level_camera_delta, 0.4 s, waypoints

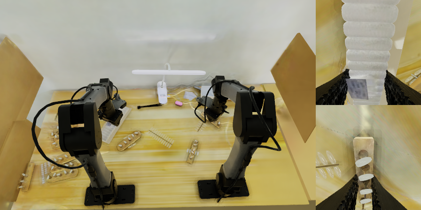R 266 810 441, 0 100 -4, 70 3 71, 21. L -226 793 416, 1 100 -3, 89 -2 -45, 51. Camera 828, -1 84 55, 100 1 0

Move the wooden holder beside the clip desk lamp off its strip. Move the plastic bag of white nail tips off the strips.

R502499508503499499488 L497511504502505500489
